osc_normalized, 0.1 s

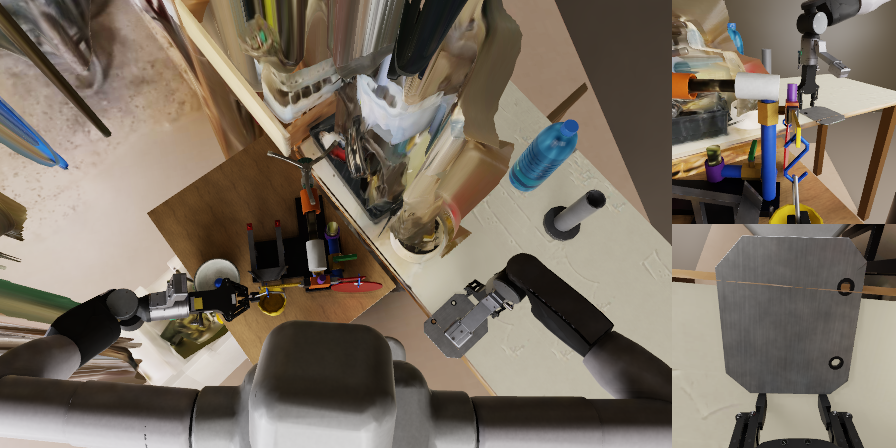R 247 -326 13, 0 0 -100, 73 68 0, 48. L 234 172 75, 16 -96 -24, -98 -18 7, 4. Camera 46 10 1223, 30 -1 -95, 3 -100 1

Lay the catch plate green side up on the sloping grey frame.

[0.003, -0.003, 0.000, 0.000, 0.000, 0.000, -0.35, 0.000, 0.000, 0.000, 0.000, 0.000, 0.000, 1.00]
